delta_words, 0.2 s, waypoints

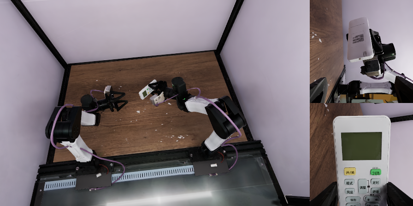R -38 763 503, -86 28 43, -18 -95 25, 53. L -186 759 440, 95 0 31, 0 -100 1, 74. Camera 921, -2 88 48, 100 2 0

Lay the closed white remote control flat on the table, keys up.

R right 31 down 33 tipnear 13 cw 4 tipright 12 close 41 L left 1 down 1 near 4 tipnear 1 cw 1 open 1
